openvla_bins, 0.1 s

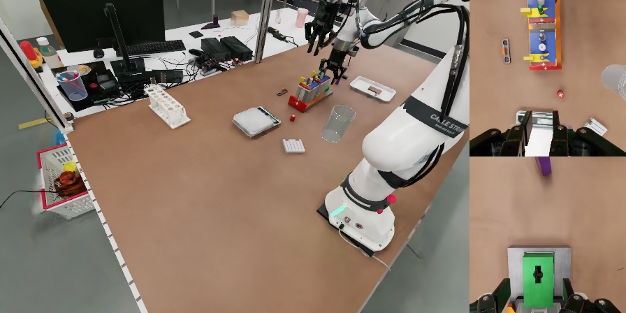R 517 -427 1230, -8 66 75, 68 58 -44, 66. L 323 -434 900, -8 65 76, 68 59 -43, 28. Camera 672, 8 -66 -75

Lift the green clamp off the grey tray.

128 128 128 128 128 128 189 128 128 128 128 128 128 80
